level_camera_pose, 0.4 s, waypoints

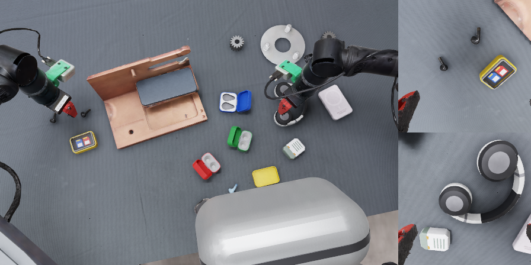R 260 929 324, -4 100 -4, 75 6 65, 98. L -359 870 293, 0 100 0, 86 0 -51, 98. Camera 1024, 0 97 25, 100 0 0
R565732331496600496575506565098 L410718323500600500586500449098

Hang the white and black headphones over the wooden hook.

R575738347500600499574501567098 L410718323500600500586500449099
